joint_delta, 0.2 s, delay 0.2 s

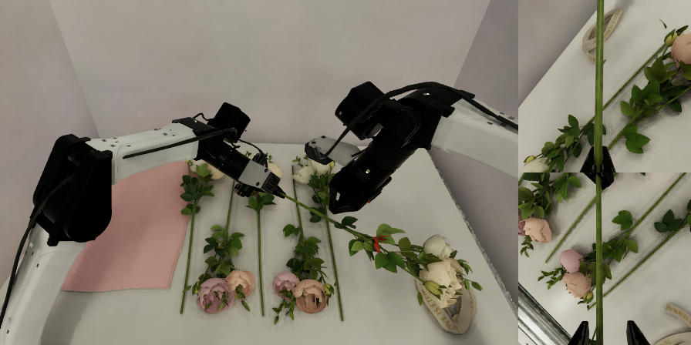R joints 40 99 98 -71 -7 -4, 282 -136 226, 16 29 -94, 71 -70 -9, 31. L joints -36 134 117 -39 53 92, 372 -32 162, -20 -84 -51, -65 51 -57, 5. Camera -156 16 691, 75 0 -66, 1 -100 1

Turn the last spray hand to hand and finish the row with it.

R500498499507499499501 L500500497502500499495
